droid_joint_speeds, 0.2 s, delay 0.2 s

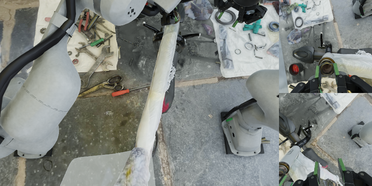R joints -61 51 157 -109 -31 60 125, 174 -270 587, 15 -1 -99, -56 -82 -8, 43. L joints 38 -50 -67 -87 -58 97 54, 226 -118 547, 23 -40 -89, -97 -1 -25, 31. Camera -270 -14 1147, 36 1 -93, -1 -100 -1

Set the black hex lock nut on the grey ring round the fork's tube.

[0.00, 0.00, 0.00, 0.00, 0.00, 0.00, 0.00, 0.51, 0.46, 0.12, -0.30, 0.59, 0.18, -0.45, -0.17, 1.00]
